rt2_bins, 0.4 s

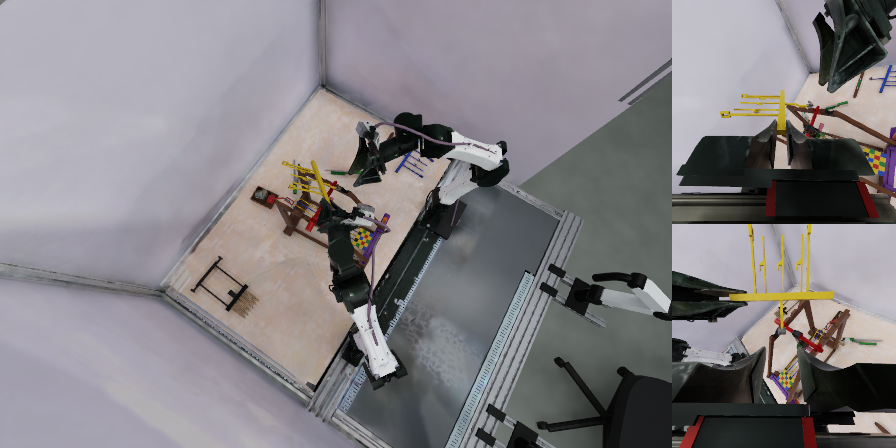R 293 -65 440, 57 79 -22, 70 -61 -38, 49. L 303 56 481, 60 -80 -5, -67 -47 -58, 12. Camera 128 300 1298, 15 -24 -96, -84 -54 1

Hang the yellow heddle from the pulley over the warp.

0 128 128 128 128 128 128 112 128 128 129 128 127 129 255
